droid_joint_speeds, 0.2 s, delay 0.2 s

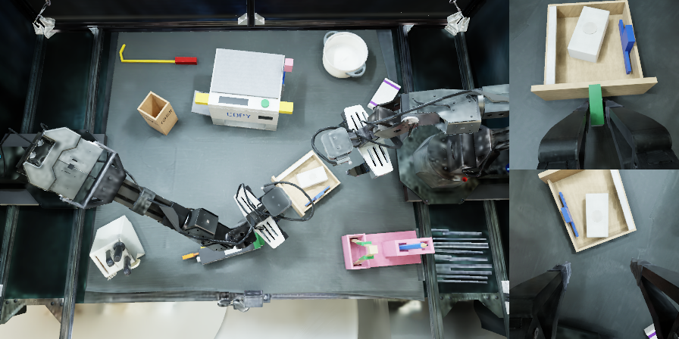R joints -4 -27 47 11 51 -28, -11 -206 135, -12 31 -94, 94 33 0, 60. L joints -25 37 3 68 47 -110, -91 -70 27, 47 -60 -64, -79 -61 0, 12. Camera -236 -4 906, 25 0 -97, -1 -100 0

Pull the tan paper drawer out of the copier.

[0.16, 0.58, -0.09, -0.14, -0.33, 0.20, 0.00, 0.00, 0.00, 0.00, 0.00, -0.01, 0.00, 0.43]
